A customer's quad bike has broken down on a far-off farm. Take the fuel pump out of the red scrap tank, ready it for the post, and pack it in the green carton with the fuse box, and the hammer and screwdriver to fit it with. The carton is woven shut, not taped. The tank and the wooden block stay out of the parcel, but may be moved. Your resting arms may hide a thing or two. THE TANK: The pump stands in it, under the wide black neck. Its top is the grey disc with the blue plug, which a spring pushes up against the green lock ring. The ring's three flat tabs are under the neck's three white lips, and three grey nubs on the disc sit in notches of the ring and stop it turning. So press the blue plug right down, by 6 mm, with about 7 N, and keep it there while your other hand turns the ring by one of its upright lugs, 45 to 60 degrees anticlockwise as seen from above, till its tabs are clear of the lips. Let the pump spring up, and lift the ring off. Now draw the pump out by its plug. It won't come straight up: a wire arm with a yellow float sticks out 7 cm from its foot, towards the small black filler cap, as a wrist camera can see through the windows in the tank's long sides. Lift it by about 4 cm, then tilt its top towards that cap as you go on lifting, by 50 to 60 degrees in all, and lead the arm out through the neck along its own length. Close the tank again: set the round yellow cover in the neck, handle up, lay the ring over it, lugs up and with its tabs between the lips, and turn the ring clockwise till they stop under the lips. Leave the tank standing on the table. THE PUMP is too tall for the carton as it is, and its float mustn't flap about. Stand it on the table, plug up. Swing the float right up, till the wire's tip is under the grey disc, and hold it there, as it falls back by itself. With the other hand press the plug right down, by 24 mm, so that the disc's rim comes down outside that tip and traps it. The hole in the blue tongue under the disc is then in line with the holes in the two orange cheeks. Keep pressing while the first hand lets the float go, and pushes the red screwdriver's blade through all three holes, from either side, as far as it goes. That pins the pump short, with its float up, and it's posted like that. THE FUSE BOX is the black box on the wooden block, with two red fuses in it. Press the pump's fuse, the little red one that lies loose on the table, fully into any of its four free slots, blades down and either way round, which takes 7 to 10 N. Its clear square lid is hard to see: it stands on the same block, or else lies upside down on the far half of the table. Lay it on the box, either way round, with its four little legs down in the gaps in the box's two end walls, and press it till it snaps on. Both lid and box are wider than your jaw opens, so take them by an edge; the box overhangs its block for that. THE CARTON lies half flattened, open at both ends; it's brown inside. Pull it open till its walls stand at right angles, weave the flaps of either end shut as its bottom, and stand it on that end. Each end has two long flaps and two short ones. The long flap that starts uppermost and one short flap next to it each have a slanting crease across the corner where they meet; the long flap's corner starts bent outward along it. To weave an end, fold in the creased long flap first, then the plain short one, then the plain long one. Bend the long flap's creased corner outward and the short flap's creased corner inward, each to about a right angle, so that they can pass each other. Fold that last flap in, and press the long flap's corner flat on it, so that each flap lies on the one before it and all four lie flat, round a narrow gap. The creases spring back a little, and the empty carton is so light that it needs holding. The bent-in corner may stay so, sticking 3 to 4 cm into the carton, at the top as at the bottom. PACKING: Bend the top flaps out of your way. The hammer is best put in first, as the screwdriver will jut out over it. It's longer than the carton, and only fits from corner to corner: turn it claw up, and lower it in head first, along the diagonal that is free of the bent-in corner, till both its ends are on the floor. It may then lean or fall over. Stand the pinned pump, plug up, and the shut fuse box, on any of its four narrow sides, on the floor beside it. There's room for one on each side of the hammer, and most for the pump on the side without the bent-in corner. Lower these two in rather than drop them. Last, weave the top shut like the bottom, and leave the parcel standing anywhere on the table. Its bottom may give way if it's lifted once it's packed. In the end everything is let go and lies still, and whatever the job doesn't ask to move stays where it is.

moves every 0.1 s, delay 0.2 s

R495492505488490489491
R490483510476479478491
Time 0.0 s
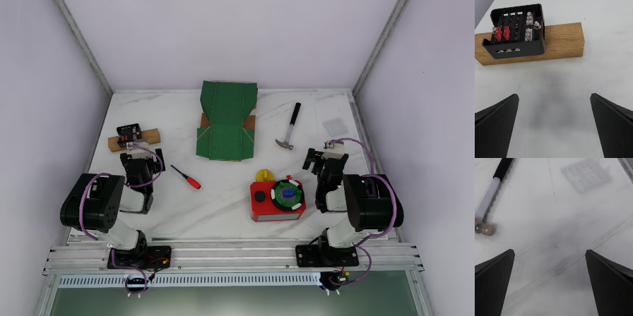C559 R579724386517523596598503482085 L413722385478520595597509520084

R485479513467467470484
R481481511463459468490
R479512493455453468483
R477537477450449469490
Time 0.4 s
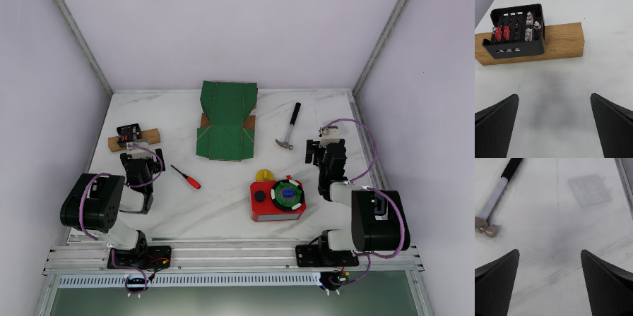C559 R577714392508533594599484497070 L413722385478520595597509520084

R474539468453443475482
R471530465457439481489
R467519462464435490484
R464513459468433498491
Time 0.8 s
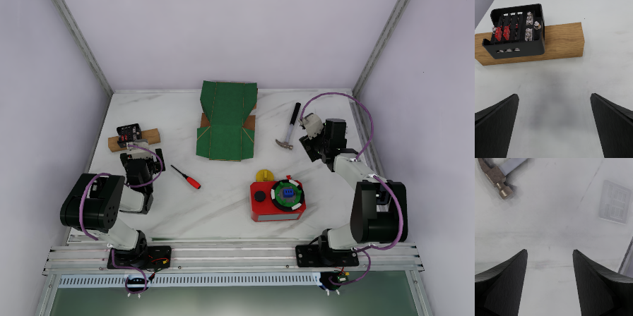C559 R573718392486569571580466549051 L413722385478520595597509520084

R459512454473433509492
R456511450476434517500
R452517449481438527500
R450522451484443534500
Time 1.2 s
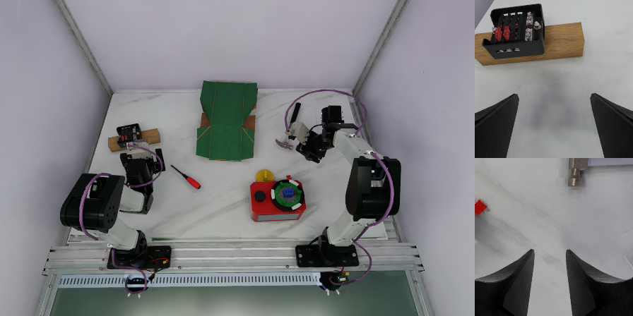C559 R565724385461587530534484593038 L413722385478520595597509520084

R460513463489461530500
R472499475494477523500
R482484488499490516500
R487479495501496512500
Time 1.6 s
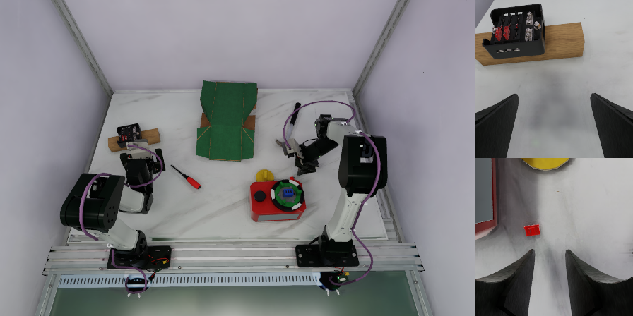C559 R556735374439578488486504599037 L413722385478520595597509520084

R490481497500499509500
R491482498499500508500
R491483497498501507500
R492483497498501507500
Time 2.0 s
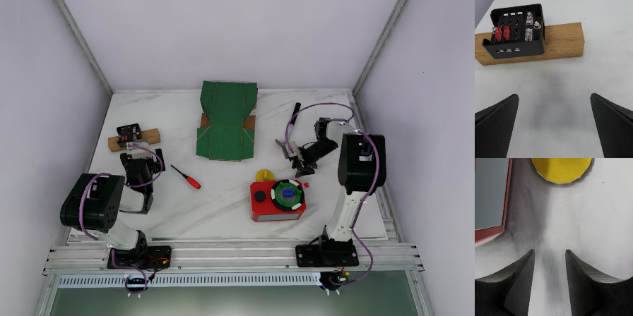C559 R554734373435575485479502598037 L413722385478520595597509520084

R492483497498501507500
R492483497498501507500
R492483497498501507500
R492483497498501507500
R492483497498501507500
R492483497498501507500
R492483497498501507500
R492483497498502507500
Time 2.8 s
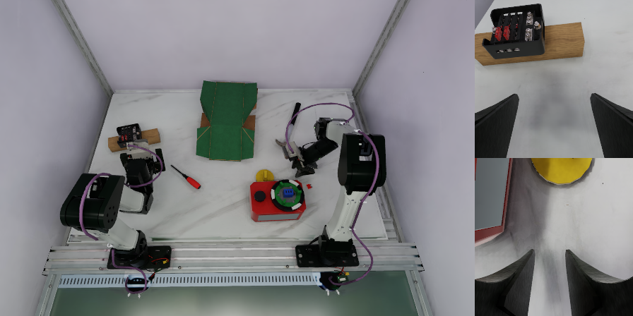C559 R554734373435574485479501598037 L413722385478520595597509520084

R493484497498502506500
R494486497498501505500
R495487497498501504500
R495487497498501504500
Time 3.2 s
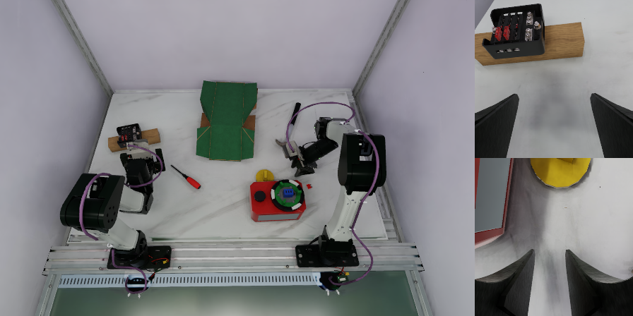C559 R553733373434573485479501598037 L413722385478520595597509520084

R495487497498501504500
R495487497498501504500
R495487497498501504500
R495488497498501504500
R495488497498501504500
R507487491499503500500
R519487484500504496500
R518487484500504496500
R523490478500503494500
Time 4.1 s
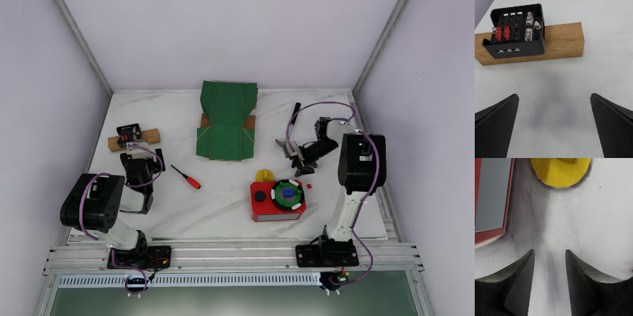C559 R554733373433573486480501598037 L413722385478520595597509520084

R521494477498501493500
R522498474497501492500
R518498478497501493500
R515497479497501494500
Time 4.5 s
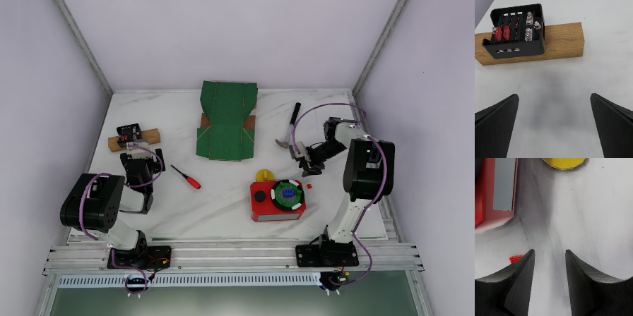C559 R560730371437577491484498599037 L413722385478520595597509520084

R513497480497500495500
R512498480496500495500
R511498481496500496500
R510498481496500496500
